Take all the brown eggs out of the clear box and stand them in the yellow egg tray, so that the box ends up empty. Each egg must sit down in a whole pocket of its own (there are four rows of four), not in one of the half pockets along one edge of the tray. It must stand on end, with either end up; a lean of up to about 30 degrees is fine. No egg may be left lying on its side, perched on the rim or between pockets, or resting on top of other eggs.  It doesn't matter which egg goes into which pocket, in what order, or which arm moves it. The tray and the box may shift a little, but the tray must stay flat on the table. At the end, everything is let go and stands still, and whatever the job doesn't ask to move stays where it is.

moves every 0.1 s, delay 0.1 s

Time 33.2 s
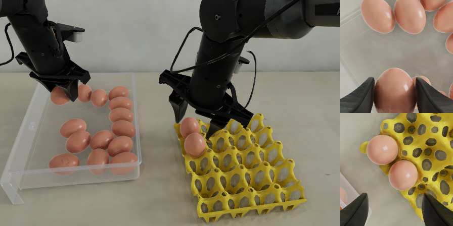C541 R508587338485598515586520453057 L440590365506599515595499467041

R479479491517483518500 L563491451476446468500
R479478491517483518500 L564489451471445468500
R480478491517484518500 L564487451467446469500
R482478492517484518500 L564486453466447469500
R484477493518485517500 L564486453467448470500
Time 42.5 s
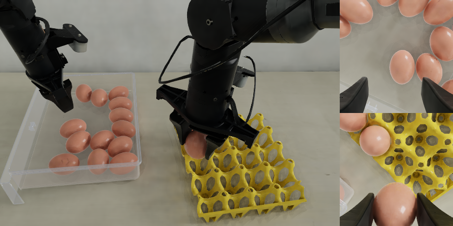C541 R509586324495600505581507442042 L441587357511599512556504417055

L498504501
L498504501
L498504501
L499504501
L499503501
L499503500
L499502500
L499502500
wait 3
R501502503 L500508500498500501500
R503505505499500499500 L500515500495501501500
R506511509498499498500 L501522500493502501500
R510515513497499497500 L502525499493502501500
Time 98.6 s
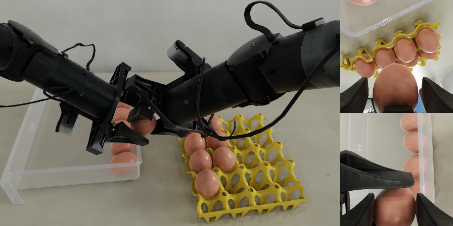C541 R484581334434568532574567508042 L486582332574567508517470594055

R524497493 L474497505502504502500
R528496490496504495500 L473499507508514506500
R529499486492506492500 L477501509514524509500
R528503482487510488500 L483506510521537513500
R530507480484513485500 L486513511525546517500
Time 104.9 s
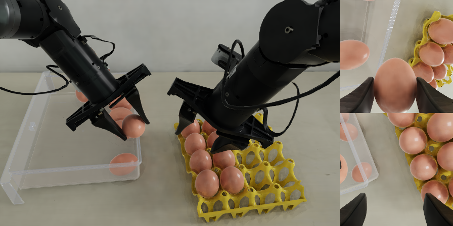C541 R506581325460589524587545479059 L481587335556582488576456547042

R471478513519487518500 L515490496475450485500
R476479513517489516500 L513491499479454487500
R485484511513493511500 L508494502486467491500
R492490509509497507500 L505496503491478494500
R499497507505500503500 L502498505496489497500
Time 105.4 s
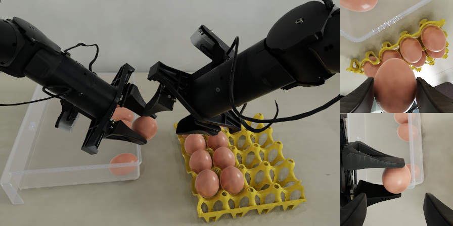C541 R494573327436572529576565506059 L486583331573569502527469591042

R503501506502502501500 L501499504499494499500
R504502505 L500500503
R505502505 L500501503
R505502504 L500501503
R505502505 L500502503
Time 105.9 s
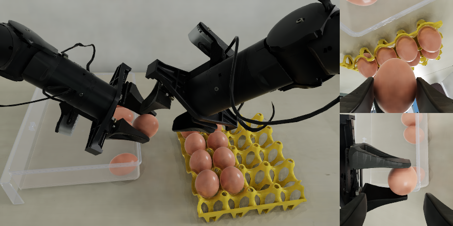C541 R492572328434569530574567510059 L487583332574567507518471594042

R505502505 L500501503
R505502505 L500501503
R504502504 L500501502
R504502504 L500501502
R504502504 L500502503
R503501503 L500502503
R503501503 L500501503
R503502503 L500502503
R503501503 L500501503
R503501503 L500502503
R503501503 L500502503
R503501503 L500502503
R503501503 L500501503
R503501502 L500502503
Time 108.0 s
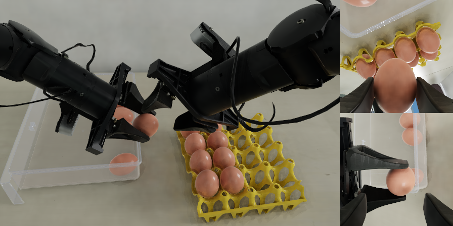C541 R493572329434569531574567508059 L487583332574567508517471594042

R502501501
hold
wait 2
R496506504
R491513507
R485519510
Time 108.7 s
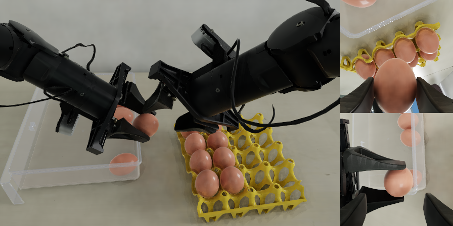C541 R493574329435569532574567507059 L487583332574567508517470594042

R480520512
R478516511
R479512510
R483507508
R486504506
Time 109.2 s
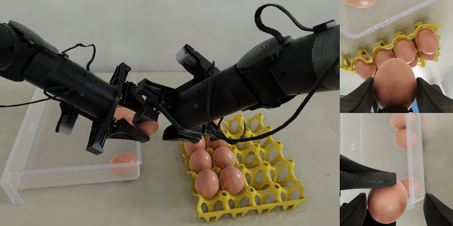C541 R488582333436570532575566506059 L486583332574567508517470594042

R490500503502499501495
R493497502502499501495
R495495501502499501490
R495496501501499501490
R496497501501499501490
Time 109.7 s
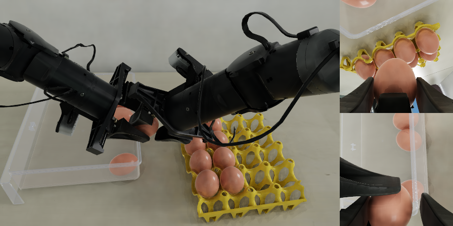C541 R485584334435569532574567507049 L487583332574567508517470594042

R498498501501499500490
R499499501500499500490
R499499501500499500490
R499499501500500500495
R499499501500500500495
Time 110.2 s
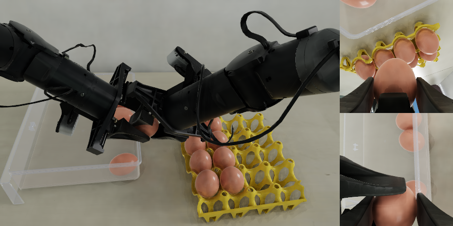C541 R484584334434568532574567508042 L487583332573567508516470594042

R499499501500500500495 L500499500500501500514
R499499501500500500505 L499499500500501500514
R503498500 L495498500500501500508
R507496499 L492498502
R518495498500500499500 L482497505501500502500
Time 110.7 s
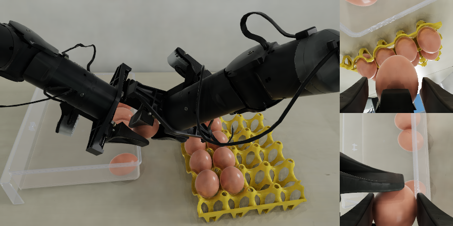C541 R484584334435569532574567507042 L487583332574567507517471594055

R527491496499501498500 L474496508502500504500
R541491505494508492500 L471500518504500514500
R550494513488514486500 L473505526505499523500
R559498523481522480500 L476512537507498534500
R546497521485519483500 L485513528506498527500
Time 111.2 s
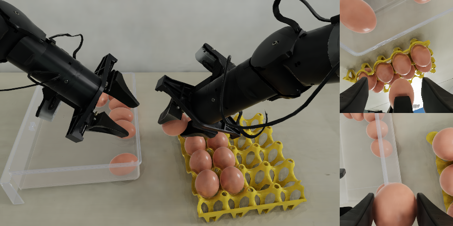C541 R500584337447578532581558492042 L477582337562578509522471593055

R554501526482524479500 L486518533507497531500
R557505528480525477500 L486520536508497534500
R564506531477528474500 L484521541508496538500
R552504522483522479500 L486516531506497529500
R537502512488515485500 L489512519504498520500
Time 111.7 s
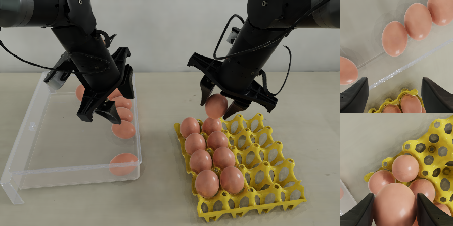C541 R519585349478595522585529456042 L472587350525595517532475591055

R519500504494508491500 L493508510502500511500
R509498501497504495500 L496505506501500506500
R505497500499502497500 L498503504501500503500
R503496500 L499503503
R503496501 L500503503
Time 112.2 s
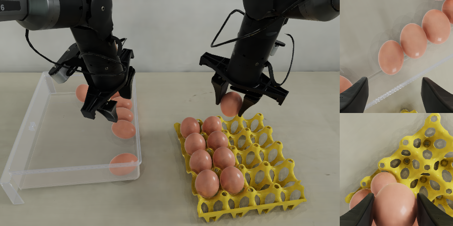C541 R527587352493599514581514444042 L470590353509598519534479592055

R503496501 L500503503
R503496501 L500503503
R503496501 L500503503
R503496501 L500503503
R503496501 L500502502
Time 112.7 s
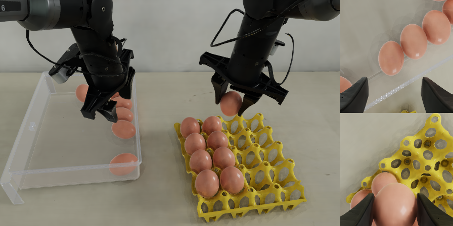C541 R527587352493599514581514444042 L469590354509598519534479592055

R503496501 L500501502
R503496501
R502497500
hold
hold
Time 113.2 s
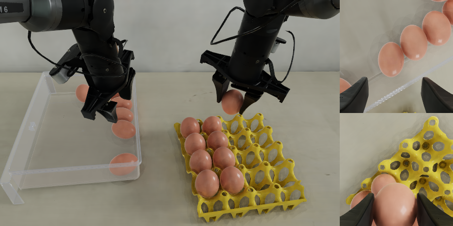C541 R528586353494599515581513443042 L469590354508598519534479592055

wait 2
R501502501 L500507501500501500500
R503504504498500499500 L500514501500502500500
R507510508497501499500 L499522503500504500500
R512516511496501499500 L498528503500505500500
R512520509496501499500 L498532502500505500500
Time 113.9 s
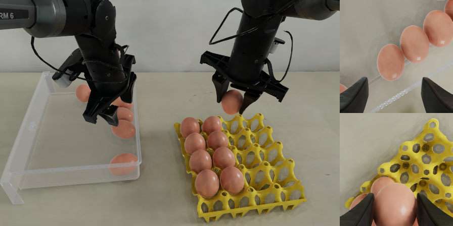C541 R529588354495599513581511442042 L470594354508598519536479591055

R509523507496500498500 L498532501500503500500
R504522503496500499500 L498530501
R502521501496499499500 L498527501
R502517501496499499500 L498523501
R501514501 L498519501
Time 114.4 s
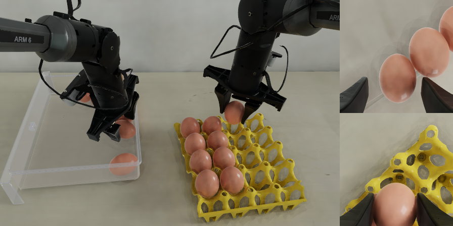C541 R531597356498600507581506441042 L469606355508598519540480590055

R501510501 L499515500
R501508501 L499513499
R501505501500500500514 L499509499500500499495
R501503500500500500510 L499506499500500499495
R501502500500500500505 L499505499500500499490
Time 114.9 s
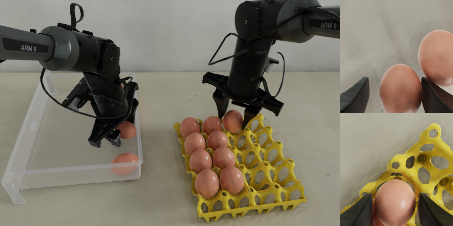C541 R531600356499600505581504441050 L469610355508598519539479590052

R501502500 L499504498499501499490
R501502500 L499504498499501499490
R501502500 L499504498499500499490
R501503500 L499503498499500500490
R501502500 L499503498499500500495
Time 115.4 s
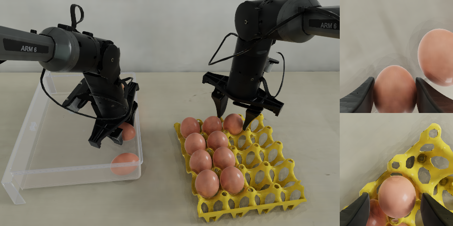C541 R531600356499600505581504441053 L469610355508598520540479589041

R501502500 L499503498499499499495
R501496500501500501500 L499497498499499499495
R501490500502500501500 L498491498499500500505
R497476498506498503500 L499473497499500499500
R493462496510497506500 L500455497
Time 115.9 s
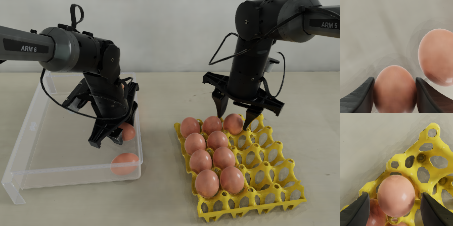C541 R532600355499600505581504441053 L469610355508598519540479589041

R479460488514491511500 L505446493499499492500
R464463480517485516500 L510446487499499486500
R449469471519479520508 L517459476496500476500
R438471465521475523508 L523471467494500470500
R434471462523474525500 L527478461492500464500
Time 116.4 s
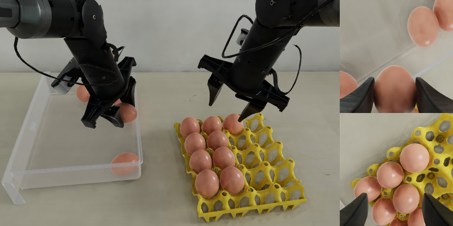C541 R522586347479595521586528458058 L473592349524596515536477590041

R435469462523474525500 L531478461492499461500
R442470467522477523500 L529477466494498463500
R448472471520480521500 L526478471496498467500
R464478480515487515500 L518482481498498476500
R477484488511492510500 L511486489500498484500
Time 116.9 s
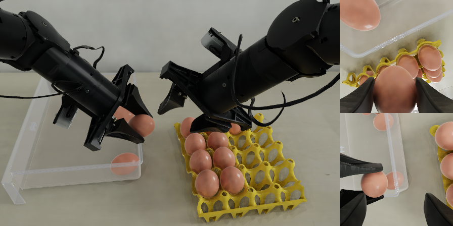C541 R500577332443577529580560497060 L484586334563577506523474594041

R489490496506497506500 L505490496501498491500
R495493499504499503500 L502492498501499495500
R498495500 L500493499501499497500
R499496500 L499494499
R500496500 L499495499
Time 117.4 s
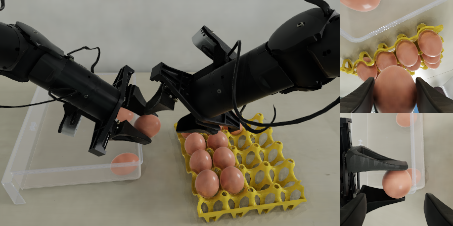C541 R494573329435569531574566508060 L487584332572569507518471594041

R500496500 L498495500
R500496501 L498495500
R499496501 L499495500
R499496500 L499495499
R499496500 L499495499
R499496500 L499495499
R499496500 L499495499
R499496501 L499495499
R499496501 L499496500
R499496501 L499498500
R499496500
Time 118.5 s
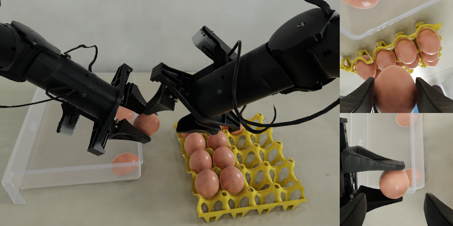C541 R494574329435569531574566508060 L487583332573568508517470594041

R499496500
R500497500
R500498500
R500497500
R494503502
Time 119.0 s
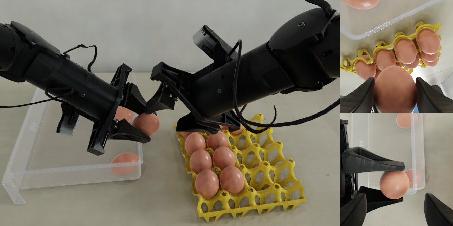C541 R494573329435569531574566508060 L487583332573568508517470594041

R489509505
R483516507
R480520510
R480518511
R482515512
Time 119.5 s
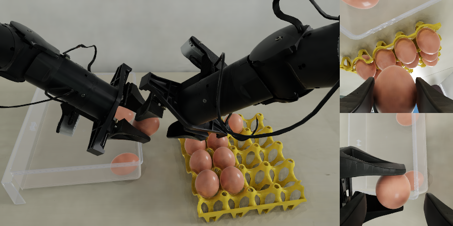C541 R489579330435569531574566508060 L487583332573567508517470594041

R486510510
R490507508
R494503506501501501495
R496500504500501501495
R497499503500501501490
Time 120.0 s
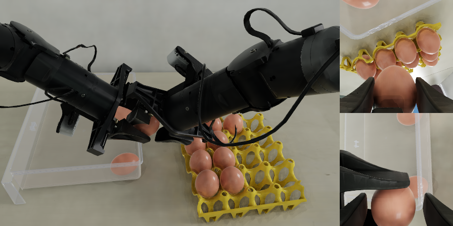C541 R485583332435569531574567508057 L487583332573567508517470594041

R498499503500501501490
R498500502500500500490
R498500502500500500490
R498500502500500500490
R498500502500500500490
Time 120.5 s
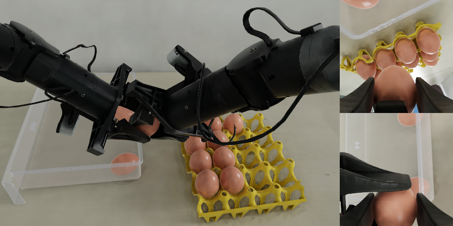C541 R484583333434569531574567508042 L487583332573567508517470594041

R498500502500500500495
R499500501500500500495
R499500501500500500495 L500499500499500500515
R499500501500500500505 L499499500499501500515
R502500500 L496498501500500500509
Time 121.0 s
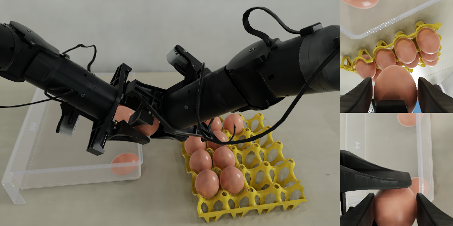C541 R484582333434569531574567508042 L487583332574567508517471594051

R506499499 L492498502
R518497497499501499500 L482497507501499502500
R530495496498503498500 L474497509500499504500
R543496500493509492500 L470502523501495514500
R534498501493508492500 L480502521501496513500
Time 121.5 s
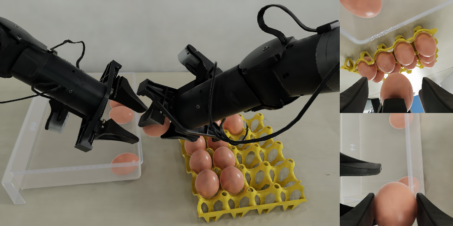C541 R491582333437571533576565505042 L481582334572569508517471594055

R542501503487514487500 L481505532502492518500
R553503508481520481500 L479514548503487529500
R546501509484519483500 L484514541503488524500
R559503513480525478500 L483517550504485530500
R562507513478526475500 L483519554503485533500
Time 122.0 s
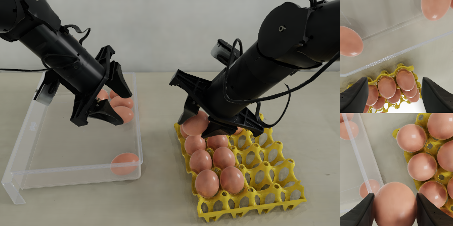C541 R507583334458587527585548479042 L473583345550585515515475596055

R569509513474529473500 L481520559503483537500
R556509508479523478500 L483516543502486529500
R539507504486516484500 L487512527501490520500
R520504501493508492500 L492508514501495511500
R509502500497504496500 L496505507501498506500
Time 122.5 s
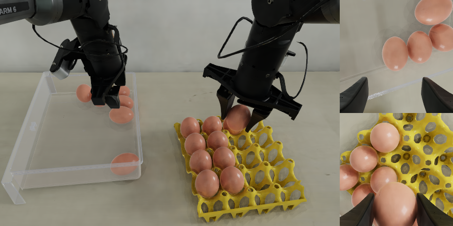C541 R529586339494599509582510443042 L467589364509597522507477597055

R505500500 L499503504501499503500
R504500501 L500502504
R503500501 L501502504
R503500501 L501503504
R503500501 L501503504
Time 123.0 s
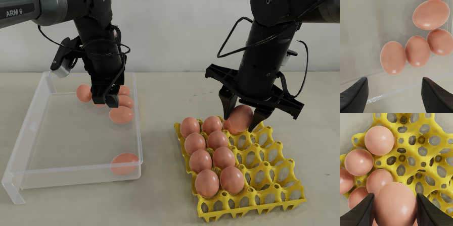C541 R530586340496600508581508442042 L466589364506597522507477597055

R503500501 L501503504
R503500501 L501503503
R502500501 L501503504
R502501500 L501503504
L501503503
L501503503
R503503502499500500500 L501509504500500501500
R504505504498500499500 L500516504498500500500
R508511509496500499500 L499525505496499499500
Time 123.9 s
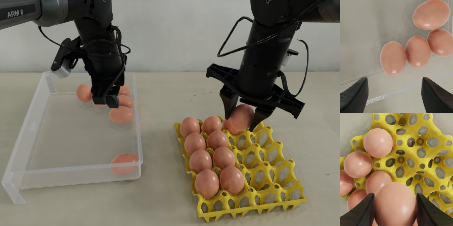C541 R530586340497600508581508442042 L466590365506597522507477597055

R510516512495499498500 L498529505494498497500
R509520510495499498500 L498531505494499498500
R505523506494499498500 L498531505495499499500
R502522502496499499500 L501529504
R500522500 L502528503
